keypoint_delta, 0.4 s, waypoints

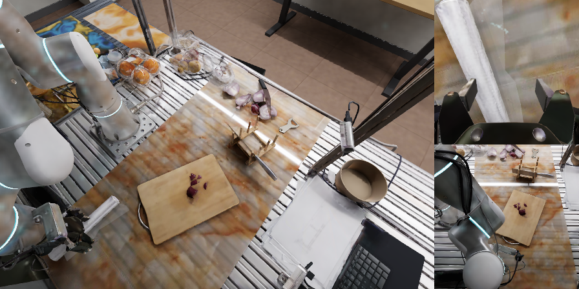R -426 733 55, 4 100 6, 54 2 -84, 76. Camera 790, 0 89 46, 100 0 0

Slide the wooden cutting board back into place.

R586504474538499506451501485
